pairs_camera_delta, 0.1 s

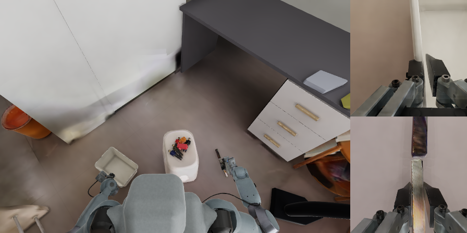R 375 378 1503, -16 1 99, 95 -26 16, 15. L -492 446 1385, -33 8 94, 61 -75 27, 8. Camera 1542, 1 -49 -87

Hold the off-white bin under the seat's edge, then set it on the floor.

R: position x=-5 y=-20 z=-25 rotation rx=+0.4 ry=+0.0 rz=-0.2 grip=-15 | L: position x=+4 y=-12 z=-8 rotation rx=+0.5 ry=+1.3 rz=+1.5 grip=-8
